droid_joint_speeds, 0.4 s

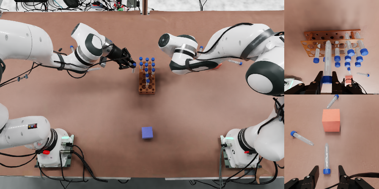R joints 40 27 0 -113 -36 118 144, 480 -273 89, 13 -57 -81, -98 -18 -3, 42. L joints 10 14 -52 -132 -60 152 -73, 405 79 193, -7 -67 -74, 100 -9 -1, 20. Camera -91 18 1045, 35 1 -94, 0 -100 -1

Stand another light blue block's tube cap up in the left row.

[0.05, 0.09, -0.02, 0.10, -0.02, -0.13, 0.01, 0.53, 0.01, 0.06, -0.07, 0.04, -0.20, 0.06, 0.14, 1.00]
